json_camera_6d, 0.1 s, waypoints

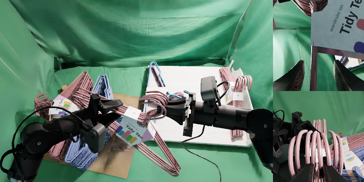R 70 44 470, -95 -11 29, 30 -49 81, 9. L -58 55 525, 82 -22 53, -17 79 59, 40. Camera 910, -8 -54 -84
{"right": {"position": [0.070, 0.044, 0.470], "rotation": [-0.057, -0.862, -0.503, 0.304, -0.495, 0.814], "gripper": 0.009}, "left": {"position": [-0.058, 0.055, 0.525], "rotation": [0.553, 0.569, -0.609, -0.166, 0.791, 0.589], "gripper": 0.040}}

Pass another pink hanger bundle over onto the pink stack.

{"right": {"position": [0.070, 0.045, 0.470], "rotation": [-0.058, -0.862, -0.504, 0.306, -0.496, 0.813], "gripper": 0.000}, "left": {"position": [-0.056, 0.054, 0.525], "rotation": [0.553, 0.564, -0.614, -0.148, 0.791, 0.593], "gripper": 0.040}}
